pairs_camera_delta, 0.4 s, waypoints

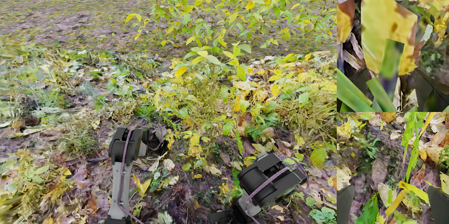R 383 235 872, -36 -53 77, 87 -49 7, 87. L -21 202 1096, 70 -7 71, 62 53 -57, 53. Camera 987, 0 -72 -69

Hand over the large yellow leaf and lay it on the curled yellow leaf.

R: position x=+73 y=+7 z=+33 rotation rx=-5.3 ry=-6.6 rz=+17.7 grip=-1 | L: position x=+53 y=-18 z=+68 rotation rx=-10.2 ry=-14.0 rz=+0.4 grip=-6
